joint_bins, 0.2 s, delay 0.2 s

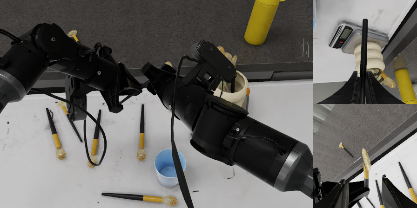R joints 46 88 -73 -48 33 112, 372 -35 290, 82 26 -51, -20 -70 -68, 38. L joints -21 108 -101 -36 60 -113, 404 26 230, 22 -62 -75, 97 19 13, 6. Camera 8 -8 717, 59 -2 -81, -4 -100 0

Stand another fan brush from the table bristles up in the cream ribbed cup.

123 137 126 125 118 131 97 127 128 128 129 128 127 0
